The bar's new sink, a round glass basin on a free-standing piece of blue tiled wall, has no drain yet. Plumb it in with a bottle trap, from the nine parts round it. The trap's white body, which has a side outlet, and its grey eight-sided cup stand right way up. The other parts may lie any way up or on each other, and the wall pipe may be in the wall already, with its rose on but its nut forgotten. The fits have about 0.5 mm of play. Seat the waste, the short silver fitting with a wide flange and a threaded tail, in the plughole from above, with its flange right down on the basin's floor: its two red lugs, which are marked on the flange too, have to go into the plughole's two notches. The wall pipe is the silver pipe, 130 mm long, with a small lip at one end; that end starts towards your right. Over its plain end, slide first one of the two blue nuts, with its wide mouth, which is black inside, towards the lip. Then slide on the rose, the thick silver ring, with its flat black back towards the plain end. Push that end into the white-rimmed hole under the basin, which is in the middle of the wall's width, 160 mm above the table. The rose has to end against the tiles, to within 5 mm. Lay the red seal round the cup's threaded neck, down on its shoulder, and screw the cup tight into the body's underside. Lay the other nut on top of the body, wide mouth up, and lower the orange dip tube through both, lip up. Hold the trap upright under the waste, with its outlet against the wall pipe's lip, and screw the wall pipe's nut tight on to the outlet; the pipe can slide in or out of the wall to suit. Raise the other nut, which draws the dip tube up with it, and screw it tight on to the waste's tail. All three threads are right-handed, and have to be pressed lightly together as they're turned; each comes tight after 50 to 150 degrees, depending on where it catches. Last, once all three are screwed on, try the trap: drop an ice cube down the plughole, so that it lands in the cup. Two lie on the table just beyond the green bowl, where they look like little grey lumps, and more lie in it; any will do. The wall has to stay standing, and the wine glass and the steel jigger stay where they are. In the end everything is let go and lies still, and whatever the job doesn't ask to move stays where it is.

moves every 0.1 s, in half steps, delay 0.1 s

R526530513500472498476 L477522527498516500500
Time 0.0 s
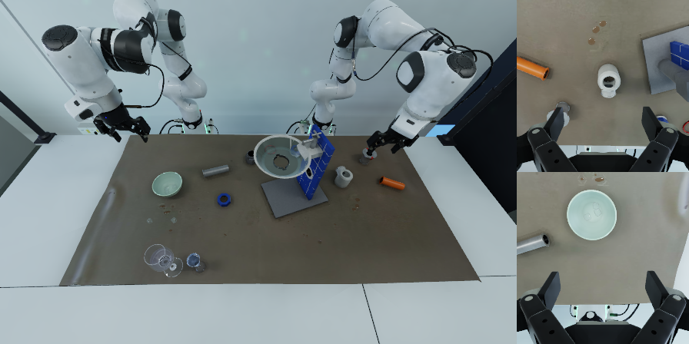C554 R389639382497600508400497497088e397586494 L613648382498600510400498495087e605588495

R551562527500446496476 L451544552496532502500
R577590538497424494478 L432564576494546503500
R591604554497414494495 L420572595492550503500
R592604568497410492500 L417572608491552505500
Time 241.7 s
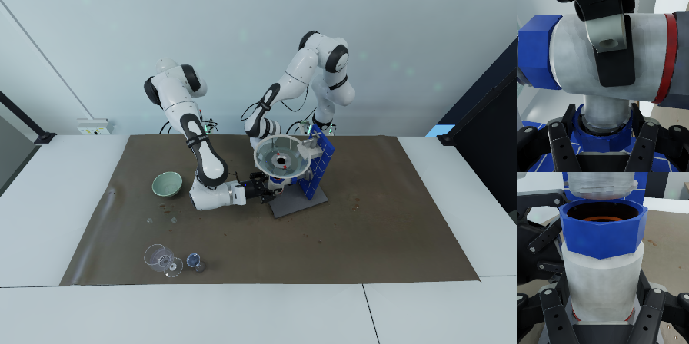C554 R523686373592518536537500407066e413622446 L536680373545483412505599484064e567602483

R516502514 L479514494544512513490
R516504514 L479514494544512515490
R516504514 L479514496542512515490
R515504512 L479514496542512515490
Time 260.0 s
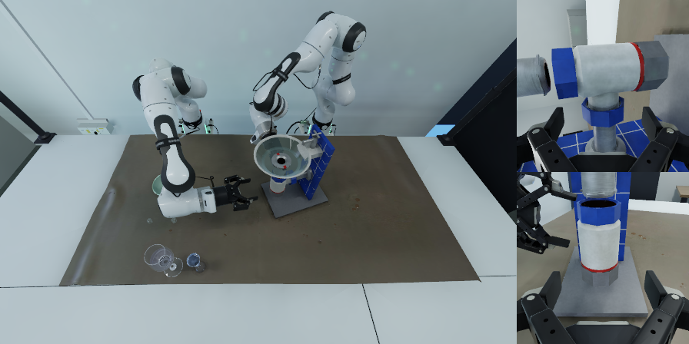C554 R497680362592517534534502406077e403620445 L526679385534526409500596527087e583590499

R451362507502512558481 L508470519508534423500
R457352513503516562500 L506470515505536419500
R459356511501522564500 L504468516505536419500
R458362507499526563500 L506466515505536417500
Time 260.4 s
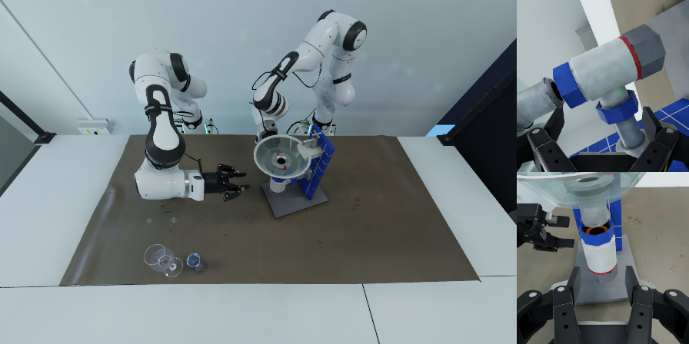C554 R490659359588538530527513405050e403610453 L524676386527518405539588528087e584589501

R458368503499528561500 L506466515507536417500
R472382503498530559500 L508466513507536417500
R486394504498530557500 L508468513509538419500
R530430517498532555500 L509470513509538419500
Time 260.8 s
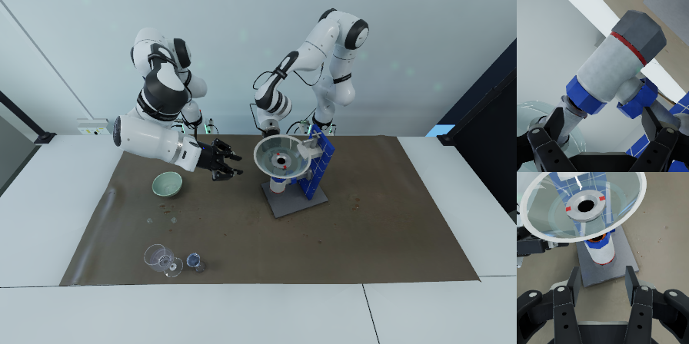C554 R486639359576562518508519402050e406602463 L522673386516510402575563519087e586588502

R568460529496534553500 L509472513509538419500
R601486539494536551500 L511472513509536419500
R618498547492538551500 L511474511509536419500
R620500549489538547500 L512478501507530435500
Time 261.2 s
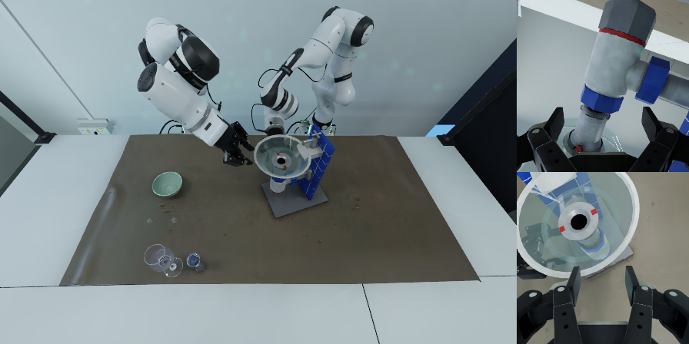C554 R497632362559580506486517402050e413600468 L520670385502510401596527505087e591587505

R616498548487540546500 L513482491505522451500
R597508536486536540500 L513492476503514470500
R581518523486534536500 L510498465502508482500
R549540505489522523500 L504500459503506490500
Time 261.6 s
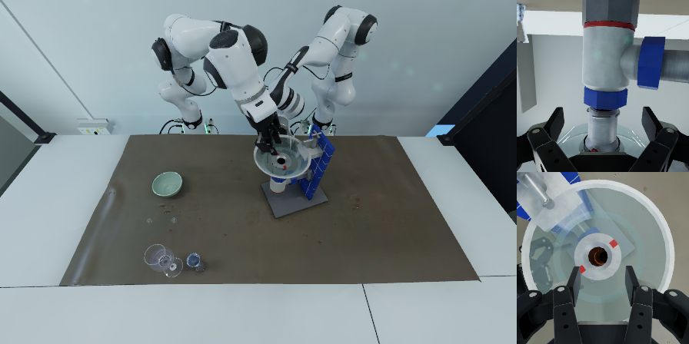C554 R517632371540591492465507407050e422600472 L520668383495512401600504496087e594587506

R523558491494512515500 L499506454503504494500
R500564484495506509500 L497512452503504494500
R482562484497504506500 L495514454504504496500
R479552492497504506500 L495516454504504496500
